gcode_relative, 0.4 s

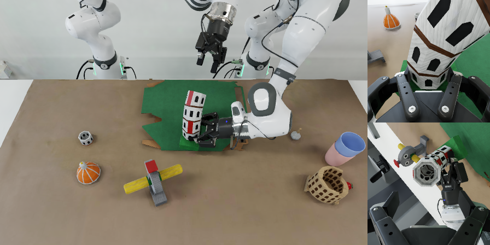R 400 72 290, 75 -28 -60, -33 63 -70, 88. L 537 25 106, -17 -89 -43, -98 19 1, 63. Camera 1045 -31 878, -58 3 -81, 2 100 2

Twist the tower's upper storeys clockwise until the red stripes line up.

T2 G91 G1 X-0.2 Y0.1 Z-1.0 A0.0 B0.2 C0.0 S23.7
